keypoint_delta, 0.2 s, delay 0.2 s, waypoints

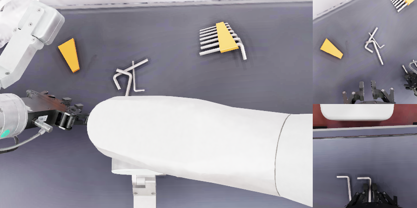R -38 710 76, 0 100 0, -100 0 1, 10. L -167 644 154, 34 90 29, 86 -17 -48, 16. Camera 720, -4 97 24, 100 4 0

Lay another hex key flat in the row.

R500484500505500501496500500 L507502507472511503476506492
